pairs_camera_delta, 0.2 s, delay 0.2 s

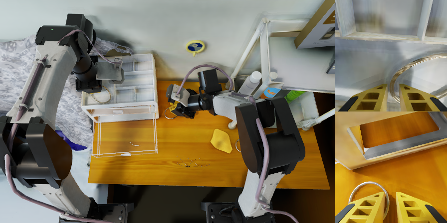R 20 -20 823, -74 9 66, 21 -91 36, 12. L -227 -84 699, -2 29 96, 15 95 -28, 11. Camera 776, 0 -35 -94

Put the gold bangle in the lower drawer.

R: position x=+1 y=+5 z=+2 rotation rx=+0.0 ry=-0.1 rz=-0.6 grip=-12 | L: position x=-1 y=+0 z=+3 rotation rx=+0.0 ry=-0.1 rz=-0.3 grip=-11
